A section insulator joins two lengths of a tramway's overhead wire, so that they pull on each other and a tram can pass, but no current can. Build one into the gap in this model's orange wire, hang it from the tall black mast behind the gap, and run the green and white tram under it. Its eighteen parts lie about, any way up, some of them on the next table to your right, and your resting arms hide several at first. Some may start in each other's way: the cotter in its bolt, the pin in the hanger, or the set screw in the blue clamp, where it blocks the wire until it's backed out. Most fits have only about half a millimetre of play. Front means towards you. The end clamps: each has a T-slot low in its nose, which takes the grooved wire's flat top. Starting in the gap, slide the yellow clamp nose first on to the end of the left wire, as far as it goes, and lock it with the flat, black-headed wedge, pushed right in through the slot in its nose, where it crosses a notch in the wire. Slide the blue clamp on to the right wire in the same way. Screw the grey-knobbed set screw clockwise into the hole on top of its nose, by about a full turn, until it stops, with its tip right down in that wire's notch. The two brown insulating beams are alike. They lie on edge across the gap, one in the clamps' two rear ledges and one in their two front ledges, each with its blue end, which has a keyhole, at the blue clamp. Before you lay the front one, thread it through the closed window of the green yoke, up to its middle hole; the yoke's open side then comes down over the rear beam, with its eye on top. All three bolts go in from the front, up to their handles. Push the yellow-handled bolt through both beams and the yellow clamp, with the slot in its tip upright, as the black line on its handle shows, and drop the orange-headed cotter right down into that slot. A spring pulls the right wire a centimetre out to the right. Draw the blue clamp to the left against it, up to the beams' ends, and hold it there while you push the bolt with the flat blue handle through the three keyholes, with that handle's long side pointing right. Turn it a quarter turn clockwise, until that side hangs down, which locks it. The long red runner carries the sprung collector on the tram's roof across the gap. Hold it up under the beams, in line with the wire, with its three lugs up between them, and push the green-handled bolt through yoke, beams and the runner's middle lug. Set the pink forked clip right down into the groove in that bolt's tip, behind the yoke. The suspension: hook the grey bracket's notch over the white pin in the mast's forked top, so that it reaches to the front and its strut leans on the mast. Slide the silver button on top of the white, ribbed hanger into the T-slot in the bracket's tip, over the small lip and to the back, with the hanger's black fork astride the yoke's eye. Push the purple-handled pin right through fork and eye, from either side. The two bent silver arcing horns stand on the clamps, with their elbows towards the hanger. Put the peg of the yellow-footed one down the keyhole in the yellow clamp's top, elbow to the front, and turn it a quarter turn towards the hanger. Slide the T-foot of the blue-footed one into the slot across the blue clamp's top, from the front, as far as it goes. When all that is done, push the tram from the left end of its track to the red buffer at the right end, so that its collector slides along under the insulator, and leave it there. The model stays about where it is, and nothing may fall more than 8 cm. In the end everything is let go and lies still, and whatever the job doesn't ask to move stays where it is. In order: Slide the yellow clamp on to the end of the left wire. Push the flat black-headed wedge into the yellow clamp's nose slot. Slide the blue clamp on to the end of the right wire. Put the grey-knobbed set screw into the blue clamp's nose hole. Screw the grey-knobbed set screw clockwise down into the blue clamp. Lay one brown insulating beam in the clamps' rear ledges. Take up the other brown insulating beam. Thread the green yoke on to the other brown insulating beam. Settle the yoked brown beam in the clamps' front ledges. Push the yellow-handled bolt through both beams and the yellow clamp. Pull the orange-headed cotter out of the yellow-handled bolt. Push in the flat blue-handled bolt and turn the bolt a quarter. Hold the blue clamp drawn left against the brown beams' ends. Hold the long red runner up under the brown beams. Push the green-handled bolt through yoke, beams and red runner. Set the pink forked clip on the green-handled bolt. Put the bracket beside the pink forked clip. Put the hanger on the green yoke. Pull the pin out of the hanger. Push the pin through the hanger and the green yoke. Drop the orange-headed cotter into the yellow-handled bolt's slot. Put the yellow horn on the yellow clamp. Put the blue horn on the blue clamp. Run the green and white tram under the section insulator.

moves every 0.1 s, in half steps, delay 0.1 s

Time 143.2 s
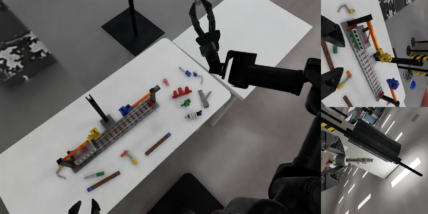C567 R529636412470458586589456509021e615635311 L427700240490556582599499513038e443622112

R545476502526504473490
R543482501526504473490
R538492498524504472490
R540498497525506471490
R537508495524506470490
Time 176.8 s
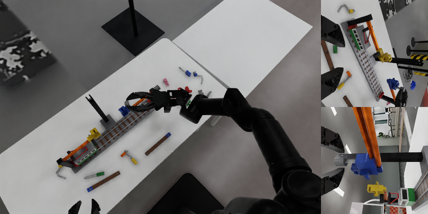C567 R454712341401495486514498401026e570670309 L427700240490556582599499513038e443622112

R499500502500500500480
R500500500500500500480
R499500502500500500480
hold
hold
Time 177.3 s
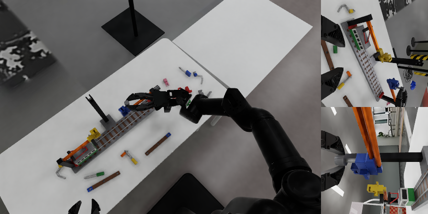C567 R454712341401495486514498401021e570670309 L427700240490556582599499513038e443622112

hold
hold
R500500500500518500490
R500500500498534499490
R505500496497538501490
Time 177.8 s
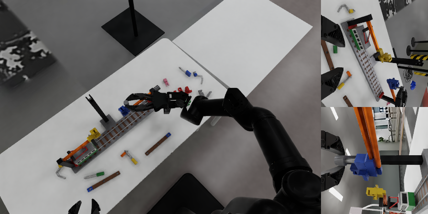C567 R453712341400495495505498400021e572669310 L427700240490556582599499513038e443622112

R505500496497538501490
R503502495497536501490
R503500495500536500490
R503502495500536500490
R502502496497538501490
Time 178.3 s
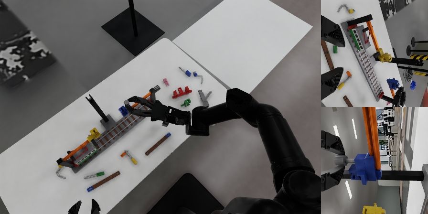C567 R454712341405494530470497405021e575667311 L427700240490556582599499513038e443622112

R501502498498538499490
R502502496500538500490
R502502496500538500490
R501502498497538501490
R499502497497538501490
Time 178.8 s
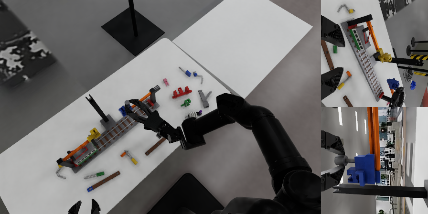C567 R455712342421494561439497421021e568669309 L427700240490556582599499513038e443622112

R501502498500538500490
R501502498500538500490
R500502500500538500490
R500502500500538500490
R500502500500538500490
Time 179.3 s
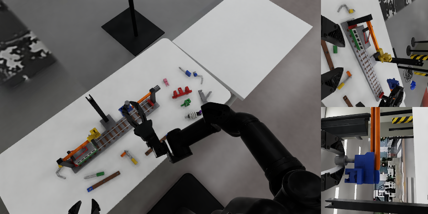C567 R455712341447494585415496447021e556673303 L427700240490556582599499513038e443622112

R500502500500540500490
R502502501500540500490
R502502501499540502490
R502502501499540502490
R502502501500524500490e467518452
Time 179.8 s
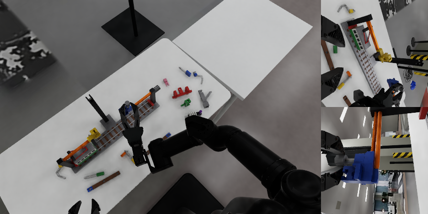C567 R455713341480494598402496479021e541678291 L427700240490556582599499513038e443622112

R502502501500508500490e496512482
R502502501
hold
hold
hold
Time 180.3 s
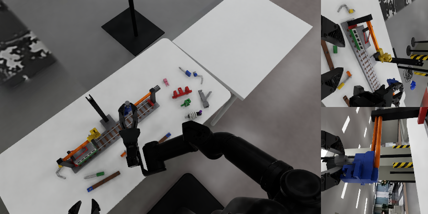C567 R455713341487494599401495486021e537680286 L427700240490556582599499513038e443622112

R500502500500500500518
R500500500500500500518
R500500500500500500516
R498498499500498500508
hold
hold
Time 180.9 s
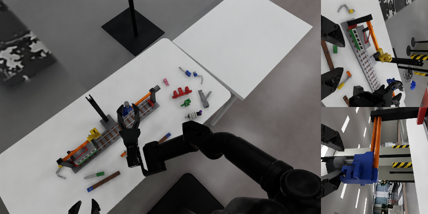C567 R455713341486495599401495486037e538680286 L427700240490556582599499513038e443622112

hold
hold
R499498502501484498500
R498498504502468496500
R503500506502462496500
R500500500500460500500
